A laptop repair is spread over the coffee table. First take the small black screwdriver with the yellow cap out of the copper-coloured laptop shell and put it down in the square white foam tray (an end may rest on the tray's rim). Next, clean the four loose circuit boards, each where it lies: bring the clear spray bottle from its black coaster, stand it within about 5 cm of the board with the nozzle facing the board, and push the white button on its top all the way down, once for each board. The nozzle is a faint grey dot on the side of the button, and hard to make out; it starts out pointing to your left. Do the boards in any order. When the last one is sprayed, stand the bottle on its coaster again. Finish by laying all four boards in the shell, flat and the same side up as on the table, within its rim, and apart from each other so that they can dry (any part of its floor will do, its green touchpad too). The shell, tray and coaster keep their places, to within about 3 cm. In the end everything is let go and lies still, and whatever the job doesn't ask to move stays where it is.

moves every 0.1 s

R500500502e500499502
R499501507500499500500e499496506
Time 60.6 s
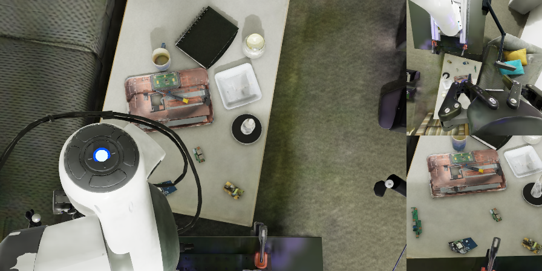C581 R461687248481597484402480494088e513622146

R498502515501497500500e497492514
R496503527502495501500e495487524
R495504539502493501500e493482536
R494506551502492501500e490478549
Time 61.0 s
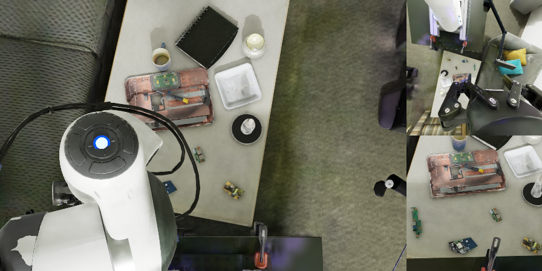C581 R460689254481597486403479490088e512620150

R494510562502490500500e488476561
R495516572503488500500e485476572
R495523581503487499500e483478582
R495531587503486499500e481483590
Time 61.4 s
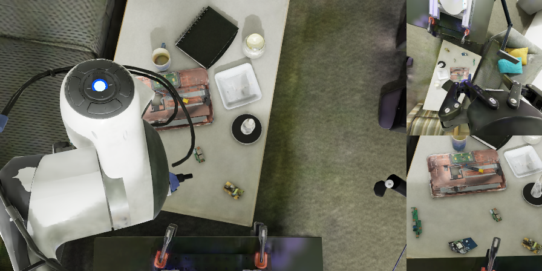C581 R458694272481597488405479479088e509614167

R495539593503485499500e480489597
R496549597504484499500e479497603
R498559600504483499500e479506608
R500570600504482499500e479516610
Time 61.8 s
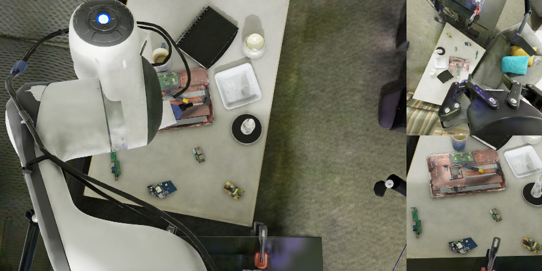C581 R457709297482598490409480464088e504613193

R501581599504481498500e479527611
R502591596505480497500e479538610
R503601592505480497500e480549607
R506609585505479497500e482559602
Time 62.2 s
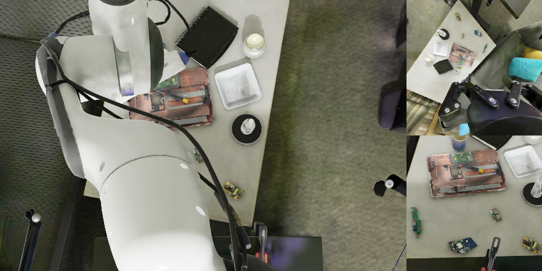C581 R458737321486599492417484446088e498621221

R506578562504485498500e487547573
R509583557504485497500e489553567
R511588554505483497500e490560563
R514603552506480497500e490571563
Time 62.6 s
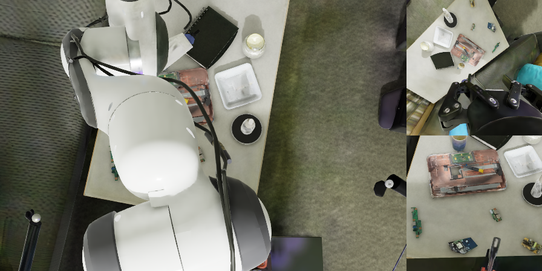C581 R460764335489599493426487434088e494637242

R517618546506479496500e491582563
R520626539505479496500e492590558
R520626530505479496500e493593550
R519620523505480496500e495592540
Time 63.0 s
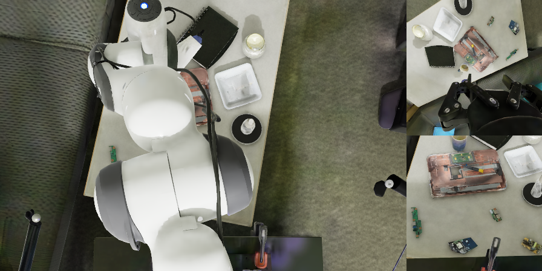C581 R466800341494600494441492420088e492659257

R519611516505481497500e497588531
R517601511505481497500e499583522
R517591507505482497500e500576515
R515580504505484497500e501569510
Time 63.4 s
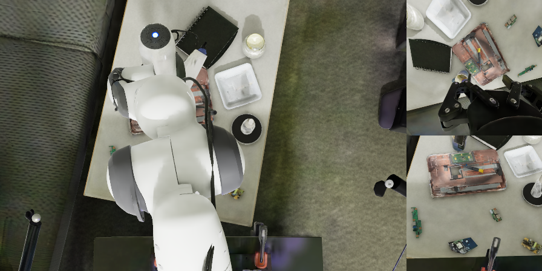C581 R471831339498600496456495410088e491681264

R513568502505486498500e501560505
R511555502504488499500e502550503
R509541504504490499500e502539501
R507526507503493499500e502528500
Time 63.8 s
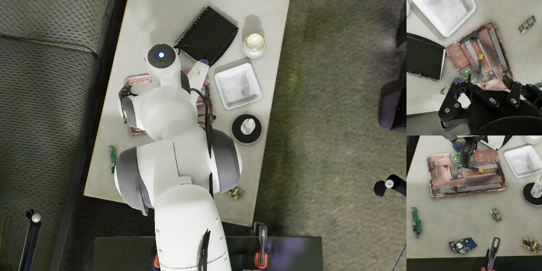C581 R474849336500600497465497406088e491694265

R504513511503496499500e502517500
R503504512503497499500
R502500512503498500500
R502499511
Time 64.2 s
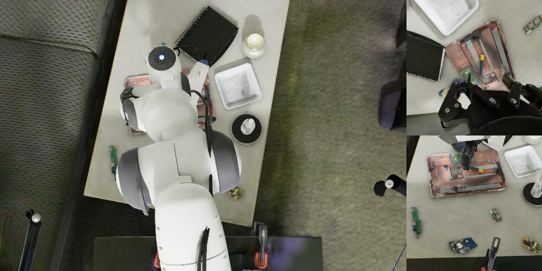C581 R475851336500600498467498406088e491697265

R503500509
R503500508
R502501506
R501501504
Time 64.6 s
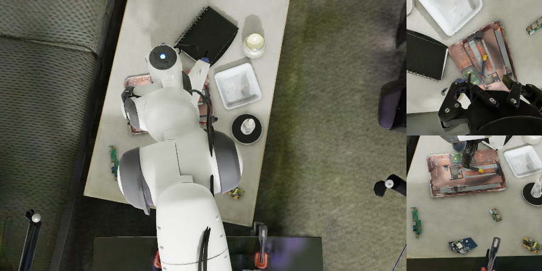C581 R476850338500600500468500405088e491698265

R499501502
R498501501
R498500500
hold
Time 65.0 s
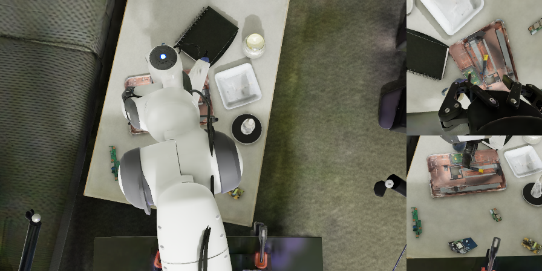C581 R476851338500600500468500405088e492698265

hold
hold
hold
hold
R500509500500500500460
